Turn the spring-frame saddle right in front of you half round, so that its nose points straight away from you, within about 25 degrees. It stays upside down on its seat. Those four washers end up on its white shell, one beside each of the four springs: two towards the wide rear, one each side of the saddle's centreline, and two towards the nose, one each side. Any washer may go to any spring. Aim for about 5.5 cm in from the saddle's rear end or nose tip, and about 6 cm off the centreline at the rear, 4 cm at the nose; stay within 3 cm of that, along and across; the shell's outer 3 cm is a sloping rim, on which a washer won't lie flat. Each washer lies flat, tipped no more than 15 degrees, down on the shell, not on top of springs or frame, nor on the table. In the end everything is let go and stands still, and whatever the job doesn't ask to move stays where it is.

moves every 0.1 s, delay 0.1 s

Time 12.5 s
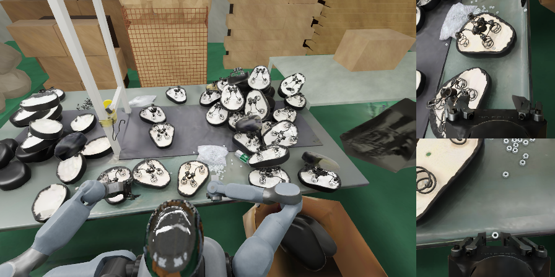C545 R516796401499595532600499507025e594693345 L409751391540577550523544413076e346695267

R504514500
R503512500
R502510500
R502509500
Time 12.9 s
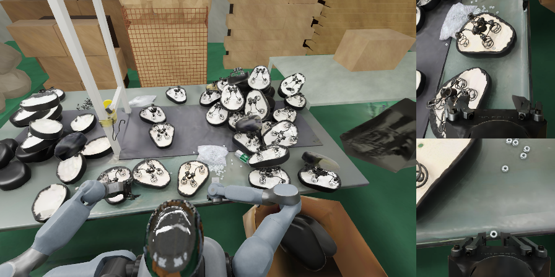C545 R517802401499595532600499507025e594695346 L409751391540577550523544413076e346695267

R501508500
R502507500
R501506500e500508498
R502505500e500508498
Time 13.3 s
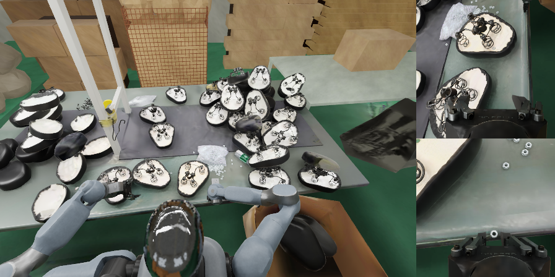C545 R517804401499595532600499507025e593697346 L409751391540577550523544413076e346695267

R502503499
R502501500
R502501500
R502501500
R503501500
R503501500
R502501500
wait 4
R501500500499499500476
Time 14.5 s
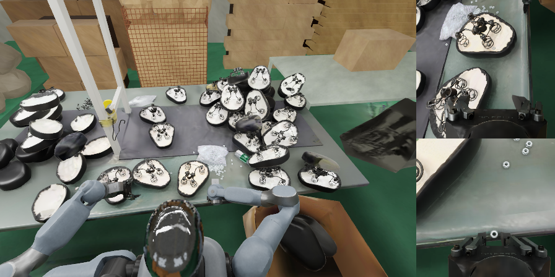C545 R517805401499595532600499506025e593699345 L409751391540577550523544413076e346695267

R501500500499499500476
R500500500500500500484
R499500500500500500489
R499500499500500500489
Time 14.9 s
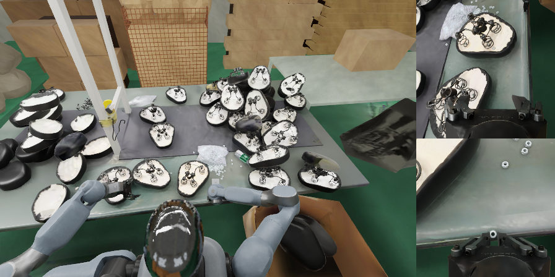C545 R518805401499595531600499506012e594698345 L409751391540577550523544413076e346695267

R499500499500499500489
R496483498
R493467498500501500490
R480465504501503501490
R471475506501503501490
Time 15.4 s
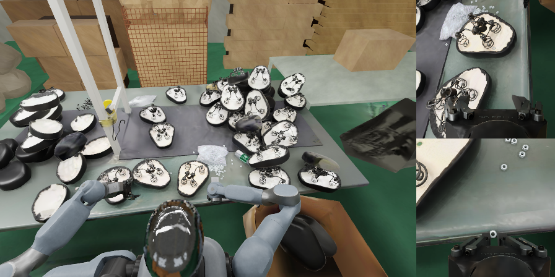C545 R516799400500595530600498505012e593696346 L409751391540577550523544413076e346695267

R466483506501503500490
R467485509501505500490
R466486509501505501490
R468486509501505501490
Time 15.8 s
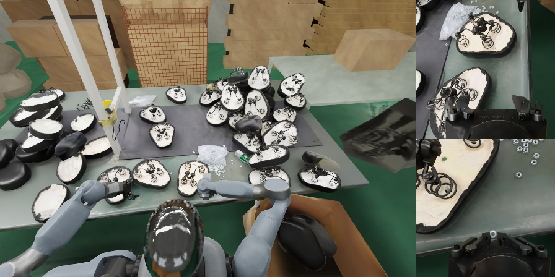C545 R504793402502595530600498499012e583696353 L409751391540577550523544413076e346695267

R468485509501505500490
R467485509501505500490
R467486509501505501490
R468487509501505501490
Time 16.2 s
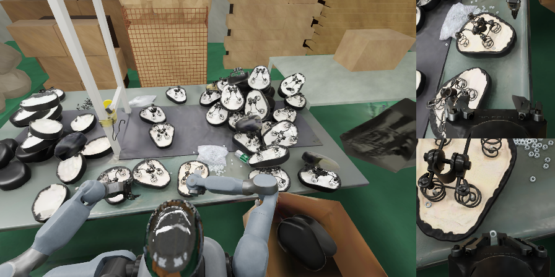C545 R491788404504595530600498493012e572696359 L409751391540577550523544413076e346695267

R470490512501504501490
R473494513501503501490
R482496512
R490503510
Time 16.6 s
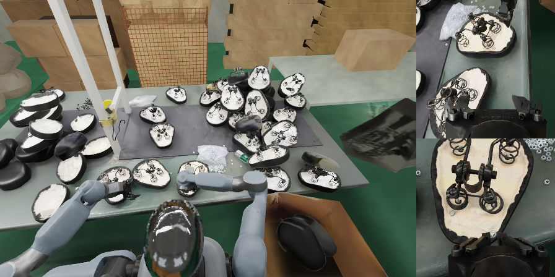C545 R480785408505595531599499488012e561696363 L409751391540577550523544413076e346695267

R496507509
R498509507
R498507506
R498505505
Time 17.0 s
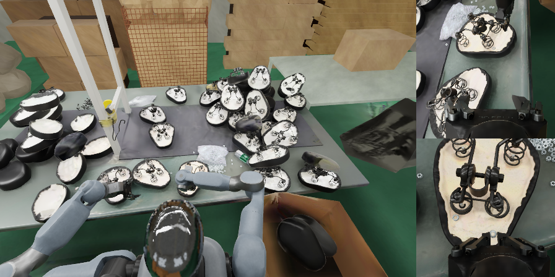C545 R479788410505595531599499488012e558698364 L409751391540577550523544413076e346695267

R498504504
R499505504
R499506504
R500506504
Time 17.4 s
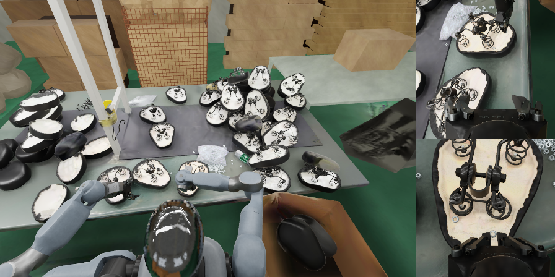C545 R479790412505595531599499487012e558699364 L409751391540577550523544413076e346695267

R499503503
R499500502
R498499501
R498499501
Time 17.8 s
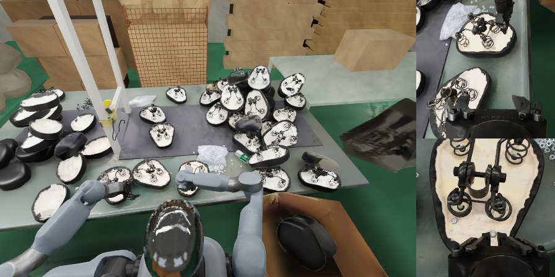C545 R479792412505595531599499487012e557699364 L409751391540577550523544413076e346693268

R498499501
R499499501
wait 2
R500499501500501500514 L510501507501506504500
R500499501500501500511 L520502514502513508500
R499492497500500500509 L523503517502516510500
R499485494 L522506517501516509500
R503479488 L522506516501516509500
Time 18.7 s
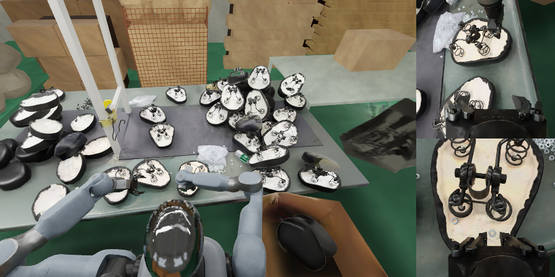C545 R479790412505595531599499487022e558699364 L418751397541579546503549413076e347675280

R509479484 L521505517502516510500
R520489488 L522504518502516510500
R528498495500498500500 L523504519502516510500
R534503502500497499500 L523504519503516509500
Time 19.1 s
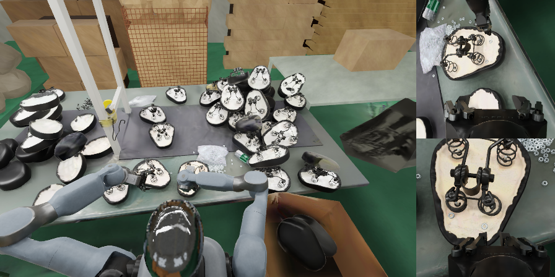C545 R484784408505595531599499487022e564696362 L428752403540583538475550417076e353658298

R533504503500496499500 L523503519503516509500
R533504505500496500500 L522503519502516509500
R534504504499497500500 L523502520502516509500
R534504505500497500500 L522503520503515509500
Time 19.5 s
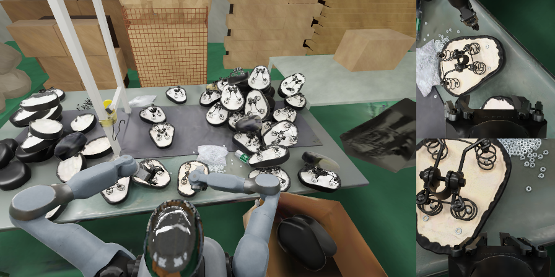C545 R497786410504595531600499492022e576694357 L438753410537587533450548428076e363650314

R533503505500497500500 L523503520503516510500
R534504504500497500500 L524503519503516509500
R533504505500497500500 L524502520503516509500
R533505504500497499500 L523503520502515509500
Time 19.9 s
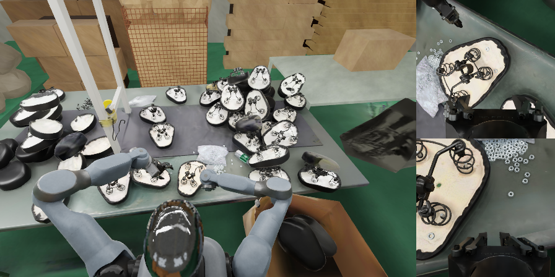C545 R511787412502595531600499497022e587693351 L448755417533590528429543444076e375646327

R533504505500496499500 L523502521502516509500
R533504504500496500500 L522502521503516509500
R535504505500497500500e523502480 L522503521503515509500
R534504504499497500500e521502481 L523505519503515509500
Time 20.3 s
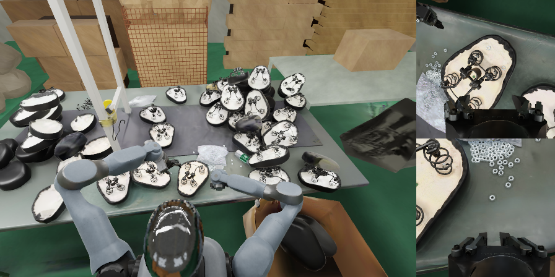C545 R524789414501595532600498502022e596692344 L458756424527593525413534465076e388644338

R533505504499498500500 L522506518503516509500
R535504507500498500500 L520509517502516509500
R535505506500498500500 L519510517503516509500
R536505506500498500500 L518513515503516509500e522515518
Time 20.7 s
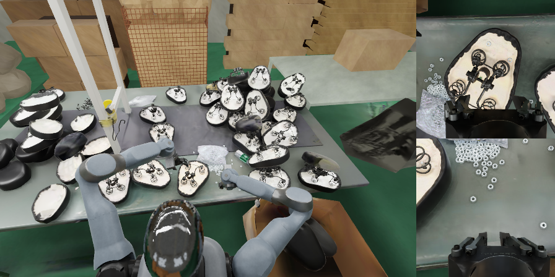C545 R537790416499595532600499507022e603692337 L466759430519595523403523488076e401646346

R535506505500497499500 L518514513502515509500e520518517
R536506505500497499500 L517517512502515509500
R534506505e509489489 L516518512503516508500
R523504503e504486495 L509512507501509504500
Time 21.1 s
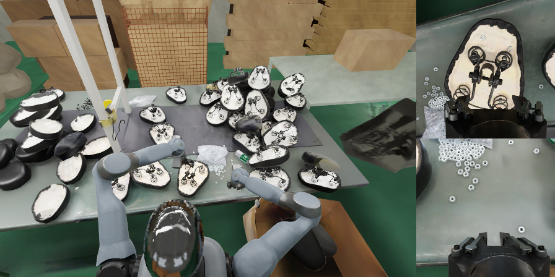C545 R549793418497595532599499512022e608691331 L473765435512596524401509512076e410651353

R520501504500499500500 L508510506501507504500
R519501504500498500500 L508509508502509505500
R524503504500499499500 L511512505501509505500e511514508
R515502503e501489499 L505509503500505504500e504513506
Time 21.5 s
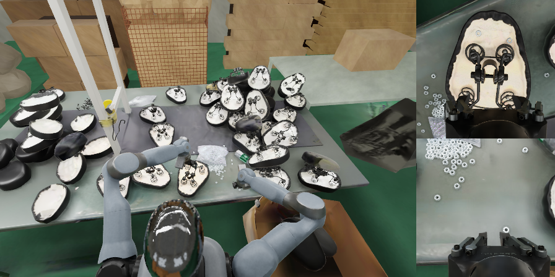C545 R557794419497595531599499514022e610687329 L477769438508597525403502525076e416655355

R511505501e498487503 L503504502
R508506502
R506507501
R505506502500499500500
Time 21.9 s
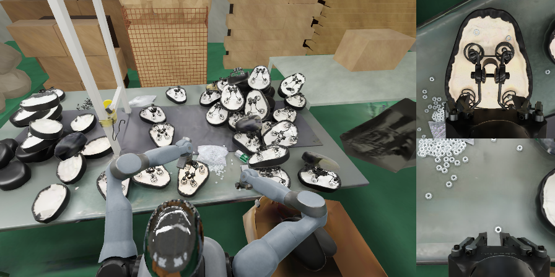C545 R561796420497595531599499514022e610684329 L478771438507597525404500528076e417658357

R505506500e496490505
R505506500e495487507
R505503502
R504504502
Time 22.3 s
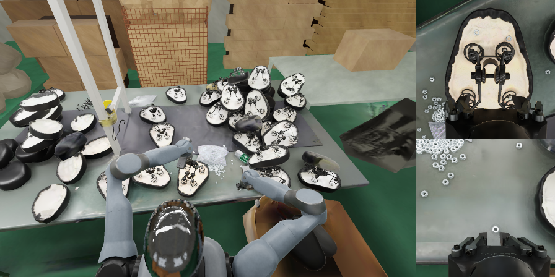C545 R563798420496595531599499516022e609682330 L478771438507597524404500528076e417658357

R503503501
R502502500e496492504 Le495503500
Re496492504 Le495503500
hold
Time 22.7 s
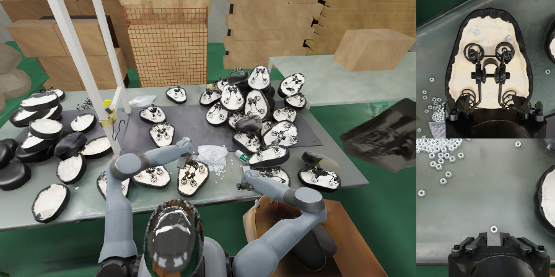C545 R564799420496595531599499516022e608681331 L478771438506597525404499528076e417658357

hold
hold
hold
hold
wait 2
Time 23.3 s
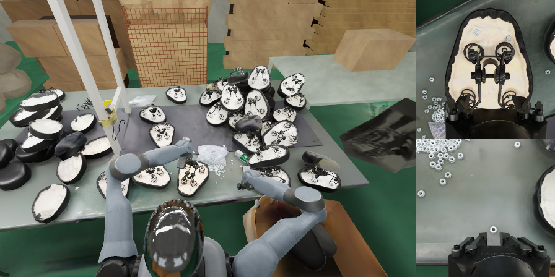C545 R564799420496595531599499515022e607680332 L478771438507597524404500528076e417659357

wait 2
R500507502 L501510503
R500513504 L503517505
R501513503 L503516503
R502508502e492494509 L502512503
R501505501e492491508 L501511505
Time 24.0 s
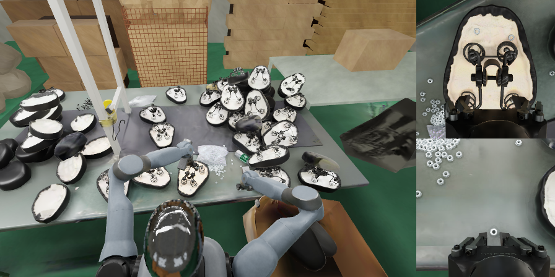C545 R564803422496595531599499515022e606681334 L478776440507597524404500528076e418663358

R501503501 L502512503
R501503501 L501510503
R500503501 L501507503
R500504500e493493506 L501507502
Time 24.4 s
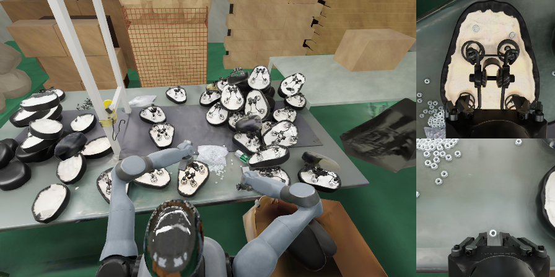C545 R564804422497595532599499515022e604678336 L479780441507597524404500528076e419665359

R500504500e492491507 L501506502e498507501
L500506501e498507501
R501502501 L501503500
R500504501
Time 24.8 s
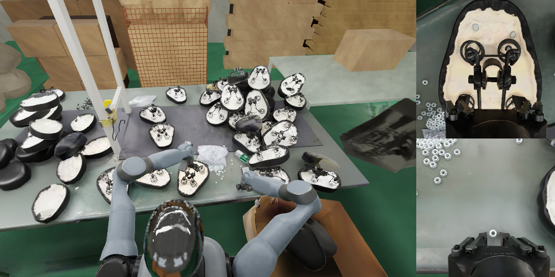C545 R564805423497595531599499515022e602677338 L479782441506597524404499528076e419668360

R499503500e495496505
Re496496504
hold
hold
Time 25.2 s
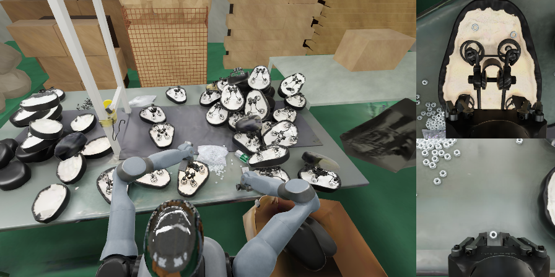C545 R564805423497595532599499515022e601676339 L479782441506597524404499528076e419668360

hold
hold
R500501499499500500479 L500500501500501500460
R500501499499500500479 L500500501500501500460
R501500500500500500486 L500500500500500500460
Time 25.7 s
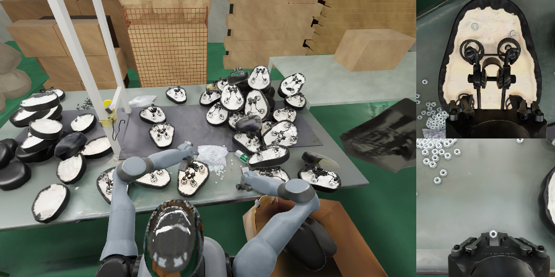C545 R564805423496595531599499515013e601676339 L479782442507597525404500528058e419668360

R500500500500500500490 L500501499500500500460
R500500500500500500490 L500501499500500500460
R500500500500500500490 L500500499500500500460
R500481499 L504485495500502500490
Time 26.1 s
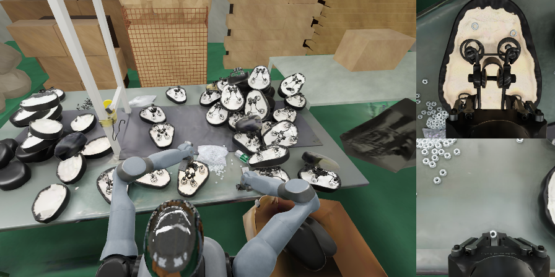C545 R564806423496595531599499515011e601675338 L479782442507597525404500528050e419667360

R500462497 L507469491500503499490
R493456496 L515468484501509499490
R486462491 L520470487505513498490
R487478491 L515482490503509498490
